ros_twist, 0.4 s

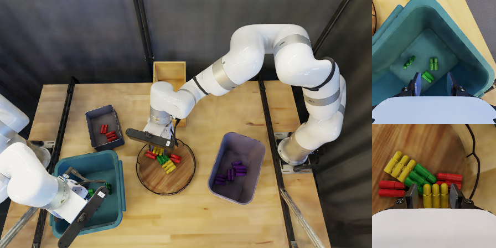R 11 23 62, -39 14 -91, 34 94 0, 51. L -204 260 174, 0 0 -100, -82 57 0, 45. Camera -320 -88 991, 43 0 -90, -4 -100 -1

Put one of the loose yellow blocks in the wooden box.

right_twist: {linear: {x: -0.006, y: 0.003, z: -0.017}, angular: {x: 0.00, y: 0.00, z: 0.00}}
right_gripper: {position: 0.052}
left_twist: {linear: {x: 0.000, y: 0.000, z: 0.000}, angular: {x: 0.00, y: 0.00, z: 0.00}}
left_gripper: {position: 0.046}
